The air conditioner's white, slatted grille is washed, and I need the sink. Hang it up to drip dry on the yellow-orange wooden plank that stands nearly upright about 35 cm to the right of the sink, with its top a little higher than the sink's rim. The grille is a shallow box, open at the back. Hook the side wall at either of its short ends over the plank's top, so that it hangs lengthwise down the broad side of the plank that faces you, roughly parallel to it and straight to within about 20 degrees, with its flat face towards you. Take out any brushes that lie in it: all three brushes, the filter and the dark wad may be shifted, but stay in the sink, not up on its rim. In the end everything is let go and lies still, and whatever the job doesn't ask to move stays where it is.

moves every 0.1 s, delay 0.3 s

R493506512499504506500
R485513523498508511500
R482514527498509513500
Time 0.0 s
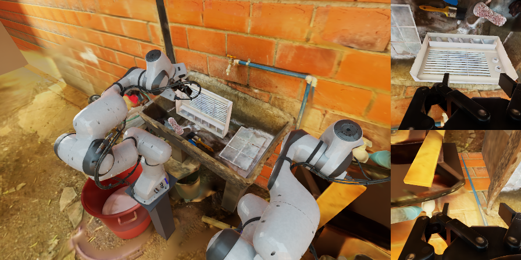C548 R631687382531587539419502559089e530645270 L483687486530586541418502557088e407647355

R479516534497510516500
R479515537497511518500
R481512534497511517500
R480513536496511518500
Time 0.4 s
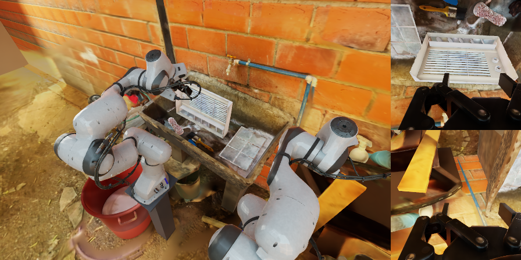C548 R628691387526589537423497563089e532642273 L483687486530586541418502557088e407647355

R479514538496512519500
R481511535496511517500
R480512537496511518500
R478513539496512519500
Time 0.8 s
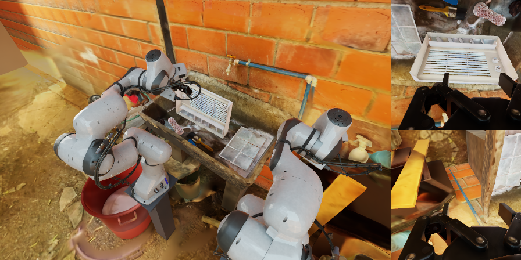C548 R622696396515593533431486571089e538634279 L483687486530586541418502557088e407647355

R480511535497511517500
R478513537496512517500
R477514539496512518500
R479511535497511517500
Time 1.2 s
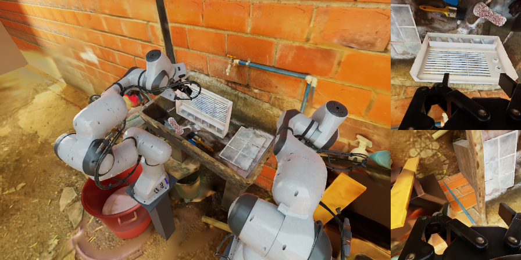C548 R617700404505595531440478577089e544628287 L483687486530586541418502557088e407647355

R478512537497511518500
R477513538496512519500
R479511535496511517500
R478513537496511518500
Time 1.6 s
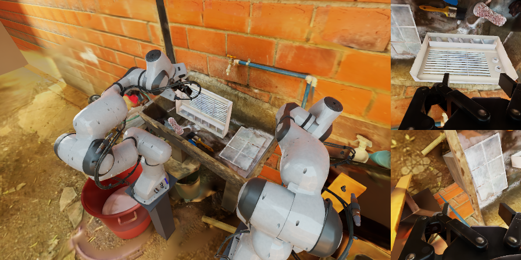C548 R610706415492595529454471584089e551623297 L483687486530586541418502557088e407647355

R477513540496512519500
R479511536497511517500
R478512538496511517500
R477513540496512518500
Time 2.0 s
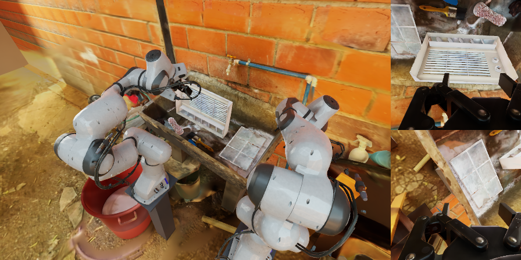C548 R604711424479594528469466589089e558620306 L483687486530586541418502557088e407647355

R479511536497511516500
R478513538497511517500
R478514541497512518500
R480511538497511516500
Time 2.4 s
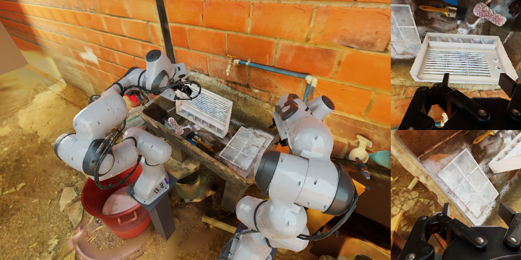C548 R598716433467590528484465592089e564619315 L483687486530586541418502557088e407647355

R480513540497512517500
R479514543497513518500
R481512539497512516500
R481514541497512516500
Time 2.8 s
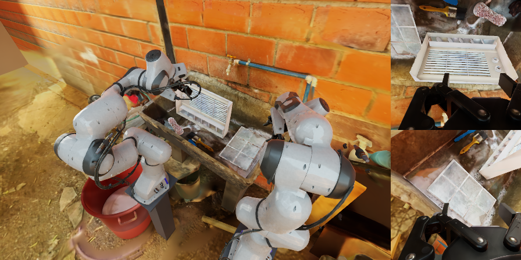C548 R591721442456585530499466594089e569619325 L483687486530586541418502557088e407647355

R479515543497513517500
R481514540498512515500
R480516541497512516500
R479518542497513516500
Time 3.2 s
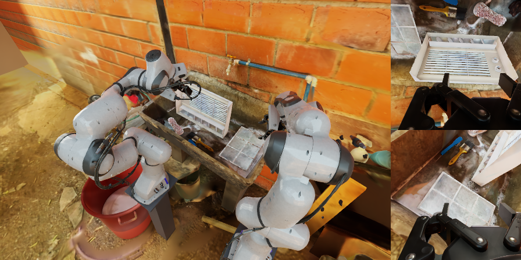C548 R586725450447578533512469594089e573620333 L483687486530586541418502557088e407647355

R481516540497512515500
R479519541497512516500
R478520542497512517500
R479519540497512516500
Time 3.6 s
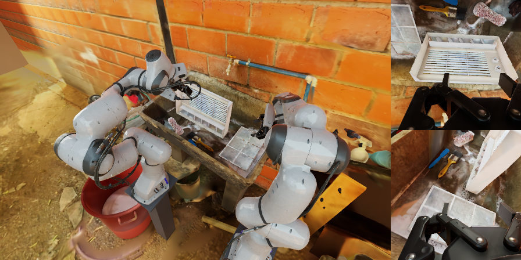C548 R580730459439570537527474593089e577623342 L483687486530586541418502557088e407647355

R479521541497512516500
R478522541497513516500
R479521540497512515500
R485515532497509511500
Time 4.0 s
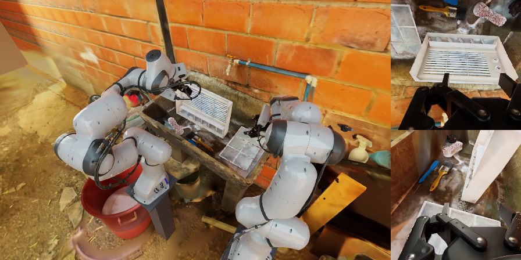C548 R572737470432559543541482589089e581628353 L483687486530586541418502557088e407647355

R488513528498508509500
R490509526498507508500
R490508524498507508500
R491507522499506507500
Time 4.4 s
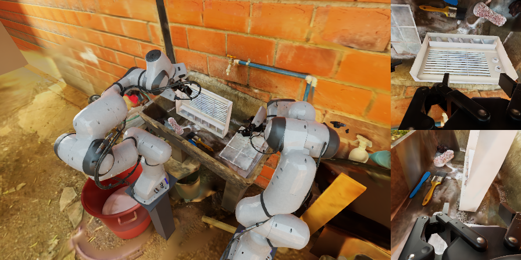C548 R566744478429551548551490586089e584633361 L483687486530586541418502557088e407647355

R492507520499506506500
R494505518499505505500
R494504516499505504500
R495503515499505504500
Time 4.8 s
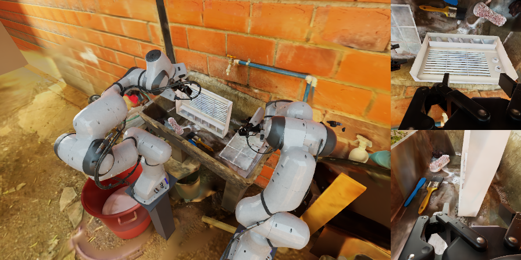C548 R563746482428547551555495583089e585636365 L483687486530586541418502557088e407647355

R495503515499505504500
R495503514499504504500
R497502512499503503500
R498501510500503502500
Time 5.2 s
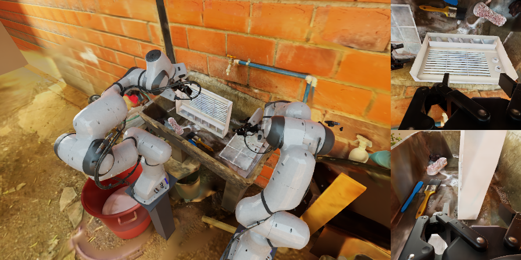C548 R561748485427544553558498581089e586638368 L483687486530586541418502557088e407647355

R499499509
R499498508
R500497508
R500497507
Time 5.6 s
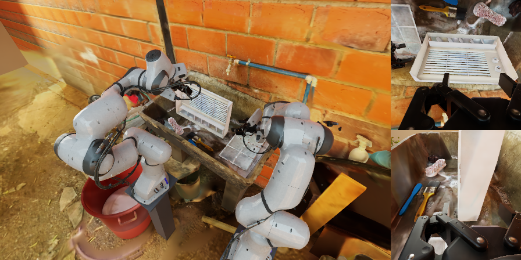C548 R560750486427543554559500581089e586639369 L483687486530586541418502557088e407647355

R500498506
R500499504
R500500502
hold
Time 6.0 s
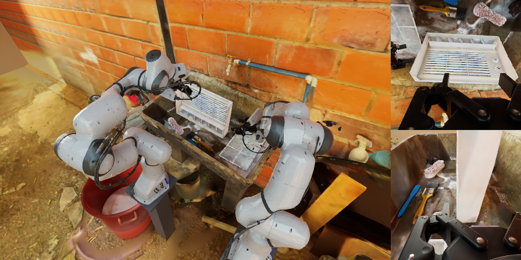C548 R560749487428542555560500580089e586640369 L483687486530586541418502557088e407647355

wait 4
R489506508
R480511515
R475514519
R475516519
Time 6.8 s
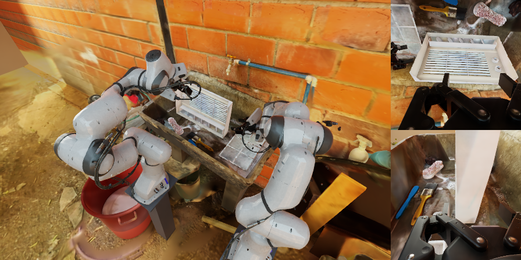C548 R560749488428542555561500579089e586640370 L483687486530586541418502557088e407647355

R480514518
R486512515
R490509513
R492507511
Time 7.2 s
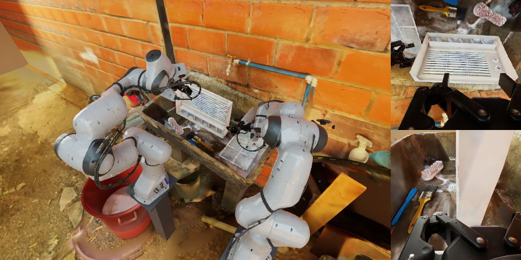C548 R553753492428542555561500579089e585643373 L483687486530586541418502557088e407647355

R494505509
R495504507
R496503507
R495504506
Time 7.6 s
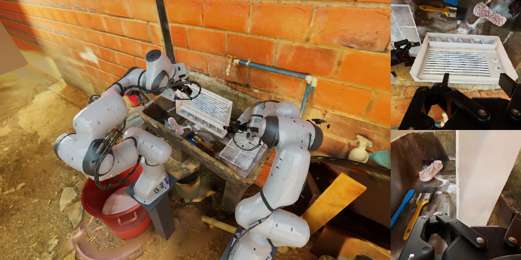C548 R549755496428542555561501579089e584646377 L483687486530586541418502557088e407647355

R494504507
R495504505
R497503504
R499501502
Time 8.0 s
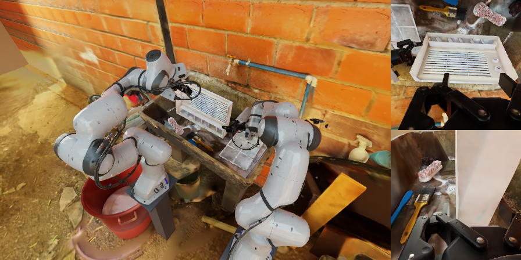C548 R547756498428542555561501579089e584647378 L483687486530586541418502557088e407647355

R501500501
hold
R501500501500500499460
R501500501500499499460
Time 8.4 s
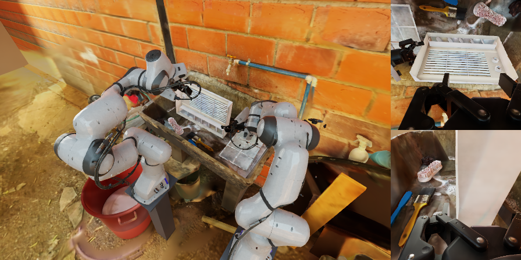C548 R546757498428542555561501579089e583648379 L483687486530586541418502557088e407647355

R501500500500499500460
R500501499500499500460
R500501499500499500460
R500501499500499500460
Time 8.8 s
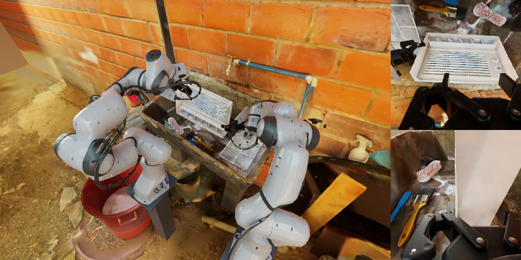C548 R546757499428542555561501579072e583648379 L483687486530586541418502557088e407647355

R500501499500499500460
R500501499500499500460
R500501499
hold
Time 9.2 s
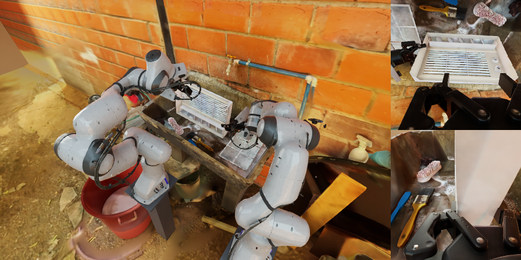C548 R546757499428542555561500579065e583648379 L483687486530586541418502557088e407647355

hold
R500501499
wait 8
R500478499496499494490
R500455498492499489490
R501432497488500484490
R499414494486501481490
R499428491489502485490
R502426487489504485490
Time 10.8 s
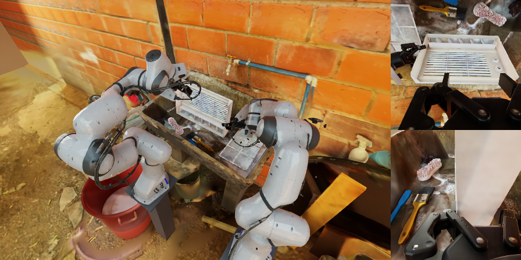C548 R547754500429548552559501580065e582646377 L483687486530586541418502557088e407647355

R508428484488504484490
R514423481486504481490
R515415480485504480490
R511432483489504487490
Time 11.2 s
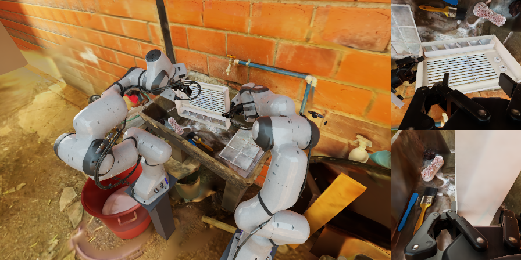C548 R546734500438565544558500582066e574637369 L483687486530586541418502557088e407647355

R512434482489504487490
R515436480488504485490
R518432476486503482490
R519426473485503481490
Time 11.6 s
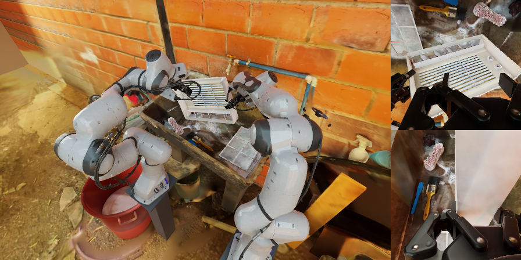C548 R549716497454582534558499581066e570631361 L483687486530586541418502557088e407647355

R521425468485502481490
R523426465486500481490
R522428464487496481490
R519428464489492482490
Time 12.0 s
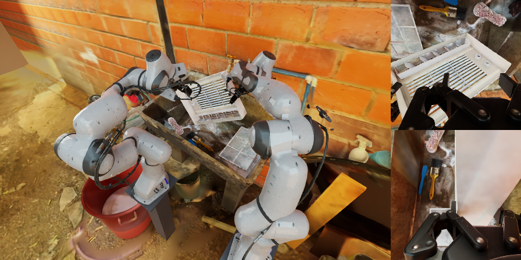C548 R555701490472594520558500581066e569629357 L483687486530586541418502557088e407647355

R514429465491488483490
R509430468492484485490
R505434472494480487490
R502437475496477488490
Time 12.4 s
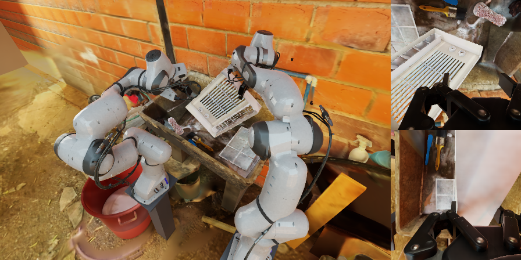C548 R564684478493600504554501584066e568628357 L483687486530586541418502557088e407647355

R499441478498474489490
R497443477498473490490
R496445475498472490490
R495445472499471491490
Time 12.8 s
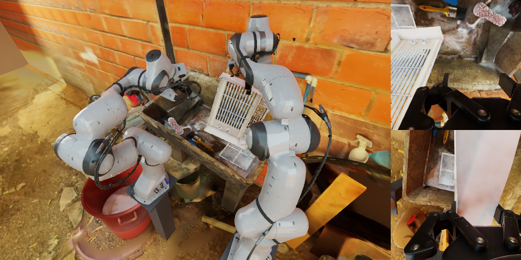C548 R569668468510599495540500592066e566628357 L483687486530586541418502557088e407647355

R495446470500470491490
R495447467500470491490
R495448465500469491490
R495451464500469491490
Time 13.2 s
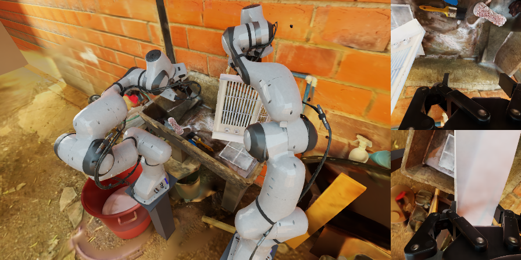C548 R570656463523597496516500599066e564628355 L483687486530586541418502557088e407647355

R495464470500477494490
R495477477500485497490
R496487484500490499490
R496492489500493499490
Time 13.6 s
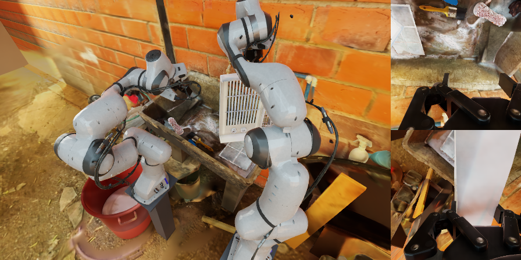C548 R570643457532595503491500600066e563625349 L483687486530586541418502557088e407647355

R496493492501494499490
R496492492501494499490
R496491493502495500490
R496492495502496500490
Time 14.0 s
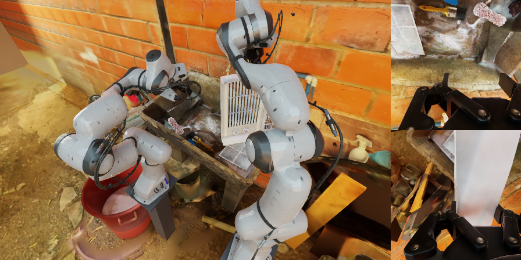C548 R570641454533594504485501599066e563623344 L483687486530586541418502557088e407647355

R498495498
hold
R500502503
R500503504
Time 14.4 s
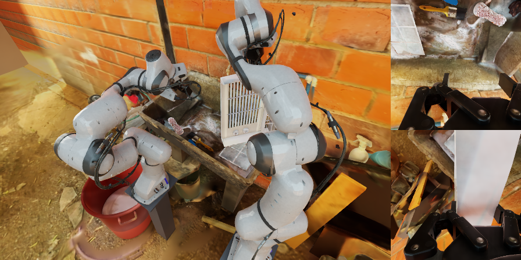C548 R569639452534594506481501598065e563622342 L483687486530586541418502557088e407647355

R500502503
R500500503
R500499502
R500499502
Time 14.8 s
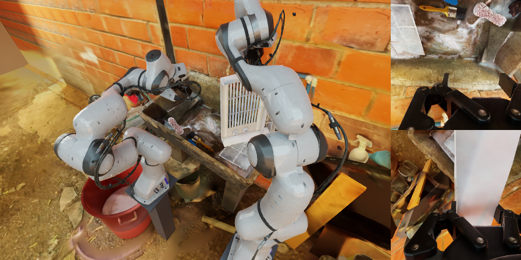C548 R569639451534594507479500598065e563622340 L483687486530586541418502557088e407647355

R510495492500495501490
R520492482500490502490
R529488472500486503490
R535487462500483504490
R534489456500482505490
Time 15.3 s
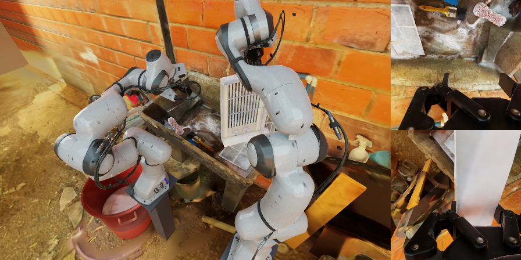C548 R570638451534594507477501597065e563621339 L483687486530586541418502557088e407647355

R531492456501481505490
R529495456501481506490
R528497458500480506490
R527499460500481506490
